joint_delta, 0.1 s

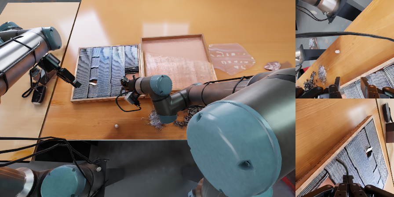R joints 116 -67 128 -191 -69 67, 430 153 97, 38 58 -72, 40 60 69, 4. L joints 99 -76 103 -84 -122 50, 408 365 167, -37 -60 -71, 37 61 -70, 42. Camera 48 24 787, 42 1 -91, -1 -100 -2

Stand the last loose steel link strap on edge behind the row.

R522484460619422599496 L500500500500500500499
